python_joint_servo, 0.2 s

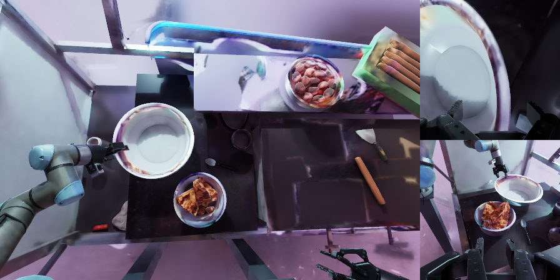R joints -115 -58 -132 -86 140 83, 251 -350 413, 27 72 -64, 94 -35 0, 34. L joints -61 -123 -110 -40 63 4, 615 352 108, 19 -41 -89, -39 80 -45, 87. Camera 473 18 993, 22 -8 -97, -2 -100 8
right.servo_j([-2.002, -1.019, -2.301, -1.499, 2.435, 1.454])
right.gripper.move(0.034)
left.servo_j([-1.071, -2.140, -1.917, -0.692, 1.099, 0.063])
left.gripper.move(0.087)

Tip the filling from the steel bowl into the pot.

left.servo_j([-1.072, -2.106, -1.907, -0.730, 1.105, 0.062])
